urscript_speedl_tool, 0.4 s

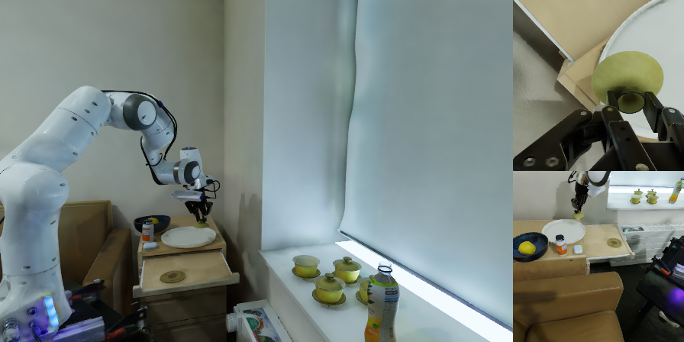R -260 399 1367, 8 97 24, -93 -1 37, 28. Camera 558, 0 13 99, 100 1 0

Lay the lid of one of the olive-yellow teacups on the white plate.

speedl(in_tool([-0.097, 0.241, 0.080, -0.08, -0.01, -0.29]), a=5)
rq_move(255)
